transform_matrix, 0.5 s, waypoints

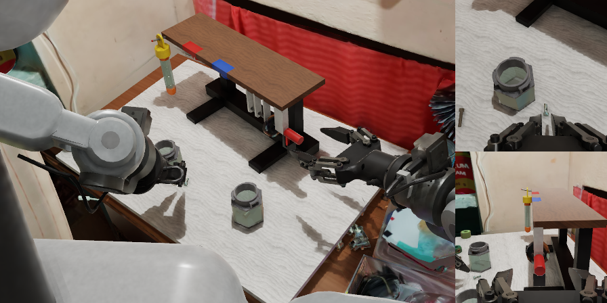R 462 -200 168, 67 70 -26, 72 -69 0, 72. L 464 40 70, 57 -6 -82, -11 -99 0, 14. Camera -123 -199 736, 69 16 -70, 12 -99 -12
right matrix: 0.182 0.724 0.665 0.462 0.188 -0.690 0.699 -0.200 0.965 -0.002 -0.261 0.168; gripper: 0.072
left matrix: 0.815 -0.115 0.568 0.464 -0.095 -0.993 -0.065 0.040 0.571 -0.001 -0.821 0.070; gripper: 0.014

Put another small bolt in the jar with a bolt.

right matrix: 0.181 0.723 0.666 0.462 0.187 -0.690 0.699 -0.200 0.965 -0.002 -0.261 0.168; gripper: 0.073
left matrix: 0.811 -0.125 0.572 0.482 -0.103 -0.992 -0.071 0.037 0.576 -0.001 -0.817 0.042
